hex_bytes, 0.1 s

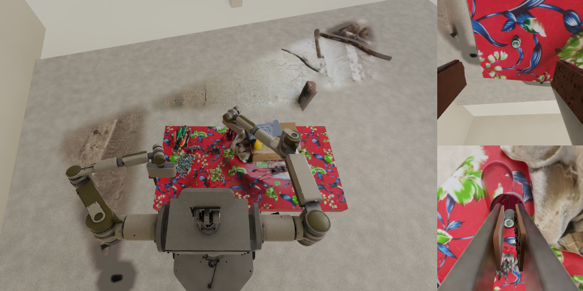R 93 1252 795, -5 99 15, 81 13 -57, 9. L -316 1228 419, -7 96 -27, 100 8 2, 84. Camera 1349, 1 88 48, 100 -1 0

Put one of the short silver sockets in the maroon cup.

8118027F6800800800FFF800800800800800800000
